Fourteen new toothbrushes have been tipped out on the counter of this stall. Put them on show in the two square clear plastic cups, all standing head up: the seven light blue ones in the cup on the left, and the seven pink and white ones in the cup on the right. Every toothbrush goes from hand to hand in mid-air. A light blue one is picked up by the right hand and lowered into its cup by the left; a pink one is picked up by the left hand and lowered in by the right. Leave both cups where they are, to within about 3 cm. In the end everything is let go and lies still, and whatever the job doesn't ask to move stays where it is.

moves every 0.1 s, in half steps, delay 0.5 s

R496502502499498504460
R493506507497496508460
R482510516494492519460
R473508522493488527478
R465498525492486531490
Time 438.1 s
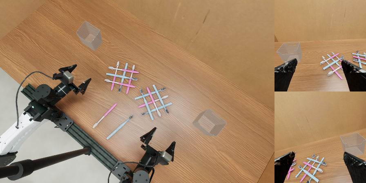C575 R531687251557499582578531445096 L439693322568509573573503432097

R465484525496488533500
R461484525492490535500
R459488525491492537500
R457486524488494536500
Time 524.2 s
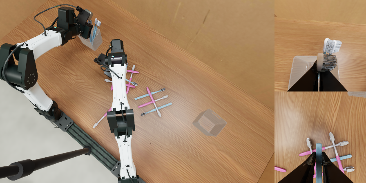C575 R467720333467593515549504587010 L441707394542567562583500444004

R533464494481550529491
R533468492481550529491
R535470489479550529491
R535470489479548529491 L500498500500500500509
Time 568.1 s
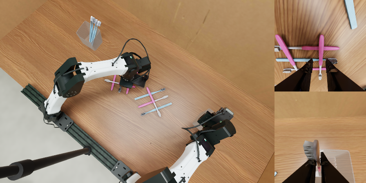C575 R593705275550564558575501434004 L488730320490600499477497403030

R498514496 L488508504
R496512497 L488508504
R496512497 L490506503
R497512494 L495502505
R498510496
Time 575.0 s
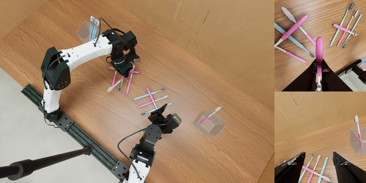C575 R537693280560529575568531434053 L489712324525589463564456437012

R452496500520520497500 L525462519457456497490
R452492502520520497500 L525462519455458498490
R450484504520520499500 L527460519455458498490
R450484504520518499500 L529460519453460496490
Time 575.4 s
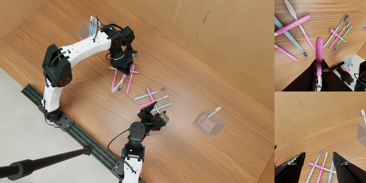C575 R525695283562523575566536434053 L491710326534583455576448461012

R449480509522518499500 L529458519451460498490
R445476515522518497500 L531460518451462498490
R444478517520518495500 L532460516449464498490
R453480526518516496500 L534462512450466500490
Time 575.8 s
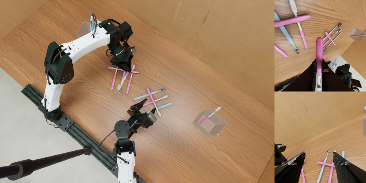C575 R515695285565515575564543436053 L493707329543574448582444487012

R462482535515516494500 L536464510448466501490
R486482550513514494500 L550454494455472498490
R505484558511512493500 L564442480461478493490
R512486545505508493500 L554446483471486492490
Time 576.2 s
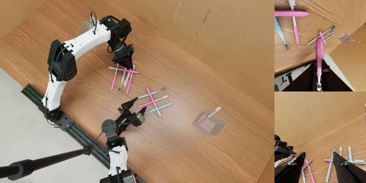C575 R504695288568506573561550439053 L496704331551563442583445513012

R522488546501506494500 L555456459477492495490
R527486553504502498500 L560472446485496496490
R537482570 L545482446486496500490
R540482580 L528474452484496504490
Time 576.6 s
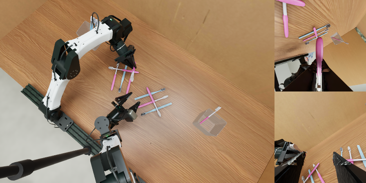C575 R500693294572498569558557441053 L501703331557554438581451532012

R527480567504494498500 L515456474490494499490
R520480564504492499500 L507448489493496495490
R520482564502492500500 L501446494495496495490
R517482552504494499500 L501448494497498492490
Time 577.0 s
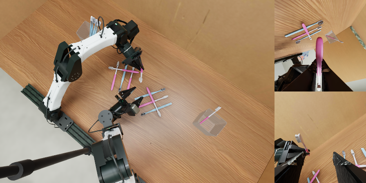C575 R506694301577496564555557439053 L511704325560549437579452538012

R511482541506494499500 L499448494497498492490
R505486536504494499500 L499448494497498492490
R502484528504494499500 L499462496495498495490
R501484522 L501474496496500497490
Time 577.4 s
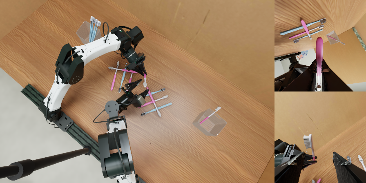C575 R512693310577496564555556438053 L513704322560549436580455540012

R498484518 L501482496496500497490
R498484516 L501488496494500499490
R498484516 L501494496494500499490
R498484516 L502498498494500501490
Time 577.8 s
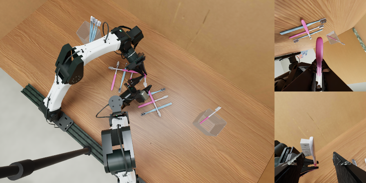C575 R514693313576496565555557439053 L513704322560549436580456541012

R498484516 L501502496492500501490
R499488510500498500500 L504502498494500501490
R499492506498500498500 L504500498494500501490
R501492504 L502498498
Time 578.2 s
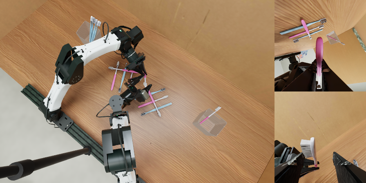C575 R514693314575496566556557439053 L513704322560549436580456541012

R501490504 L504496498
R499490504 L504494498
R501490504 L504496498
R501490504 L504496498
R499490504 L504494498
R499490504 L504494498
